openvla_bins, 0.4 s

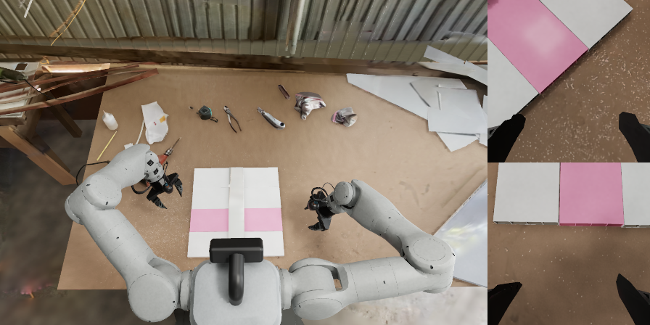R 260 223 1196, -39 45 80, -2 -87 49, 81. L -292 160 1238, 28 68 68, -67 64 -38, 81. Camera 1292, 1 -49 -87

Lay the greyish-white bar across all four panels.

128 128 128 128 128 128 253 107 127 125 127 120 112 255
